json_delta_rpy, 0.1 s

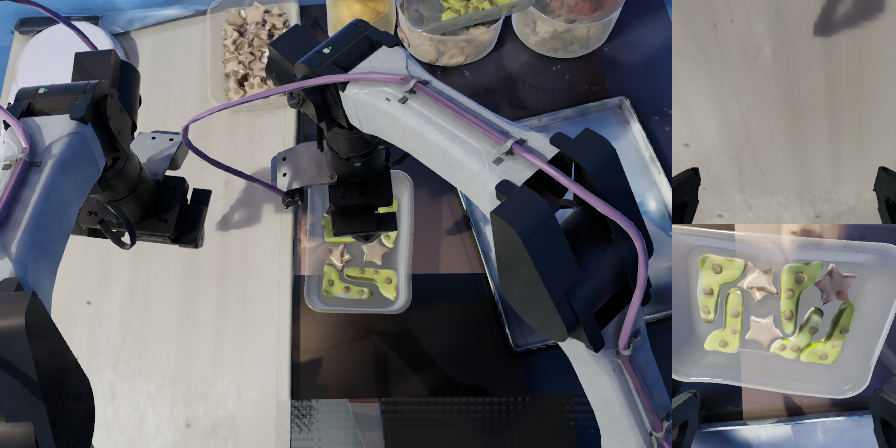R 355 -20 116, -4 -2 -100, 100 -8 -4, 89. L 346 218 134, -1 0 -100, -29 -96 0, 89. Camera -1 8 860, 41 1 -91, -14 -99 -8

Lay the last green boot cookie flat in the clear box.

{"right": {"position": {"x": 0.0, "y": -0.2, "z": 1.6}, "grip": 1.00}}
